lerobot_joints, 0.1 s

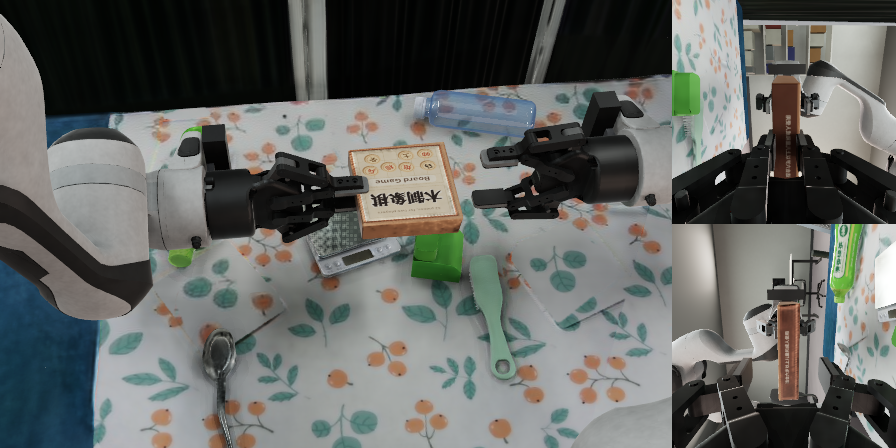R joints -28 24 2 -131 66 80 -112, 432 -190 193, 0 100 0, 0 0 -100, 60. L joints 22 23 -27 -139 -89 101 25, 430 -34 188, 0 -100 0, -1 0 100, 17. Camera -120 40 858, 61 -6 -79, -11 -99 0
{"right_j1.pos": -27.8, "right_j2.pos": 24.4, "right_j3.pos": 2.3, "right_j4.pos": -130.7, "right_j5.pos": 65.8, "right_j6.pos": 80.0, "right_j7.pos": -112.2, "right_grip.pos": 70, "left_j1.pos": 22.0, "left_j2.pos": 22.7, "left_j3.pos": -26.5, "left_j4.pos": -139.0, "left_j5.pos": -89.3, "left_j6.pos": 100.5, "left_j7.pos": 24.9, "left_grip.pos": 20}

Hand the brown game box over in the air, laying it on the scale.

{"right_j1.pos": -27.3, "right_j2.pos": 24.6, "right_j3.pos": 2.7, "right_j4.pos": -130.5, "right_j5.pos": 65.8, "right_j6.pos": 80.3, "right_j7.pos": -111.7, "right_grip.pos": 70, "left_j1.pos": 22.0, "left_j2.pos": 22.2, "left_j3.pos": -26.6, "left_j4.pos": -139.3, "left_j5.pos": -89.4, "left_j6.pos": 100.6, "left_j7.pos": 24.7, "left_grip.pos": 0}
